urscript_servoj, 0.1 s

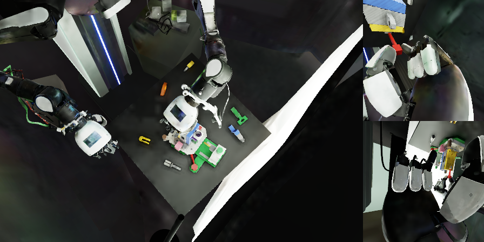R joints -5 -11 29 -39 -28 -4, 333 -268 177, 8 69 -72, -98 20 8, 55, tips 35 114 71, 39 35 78, 22 74 5, 36 74 -9, 47 74 -25. L joints -6 -99 108 129 -64 -47, 471 -57 211, -53 -1 -85, 18 -98 -10, 13, tips 43 -91 73, 42 -49 75, 28 -73 16, 41 -70 3, 56 -67 -11. Camera 691 -271 1244, -19 19 -96, 70 71 0
servoj([-0.0868, -0.1900, 0.5123, -0.6867, -0.4916, -0.0769]) # right
rq_move(107) # right
set_thumb([0.035, 0.114, 0.071]) # right
set_index([0.039, 0.035, 0.078]) # right
set_middle([0.022, 0.074, 0.005]) # right
set_ring([0.036, 0.074, -0.009]) # right
set_little([0.047, 0.074, -0.025]) # right
servoj([-0.1001, -1.7224, 1.8874, 2.2468, -1.1244, -0.8126]) # left
rq_move(220) # left
set_thumb([0.043, -0.091, 0.073]) # left
set_index([0.042, -0.049, 0.075]) # left
set_middle([0.028, -0.073, 0.016]) # left
set_ring([0.041, -0.070, 0.003]) # left
set_little([0.056, -0.067, -0.011]) # left

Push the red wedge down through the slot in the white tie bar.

rq_move(92) # right
set_index([0.039, 0.036, 0.078]) # right
servoj([-0.1048, -1.7159, 1.8728, 2.2686, -1.1021, -0.8229]) # left
rq_move(255) # left
